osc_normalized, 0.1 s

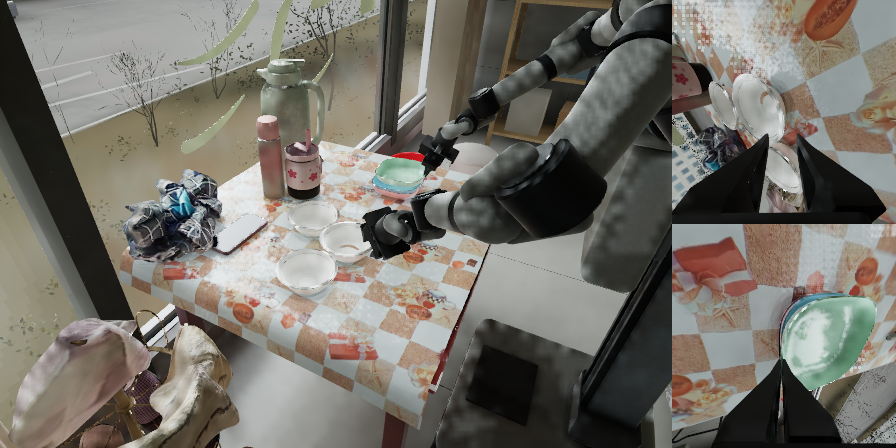R 442 -254 74, 32 2 -95, 95 7 32, 1. L 428 142 81, 50 -27 -82, -71 41 -57, 33. Camera 130 821 673, 40 -71 -58, -87 -49 0

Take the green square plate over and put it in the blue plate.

[-0.001, 0.003, -0.008, 0.000, 0.004, 0.002, 1.00, 0.000, 0.000, 0.000, 0.000, 0.000, 0.000, 0.24]
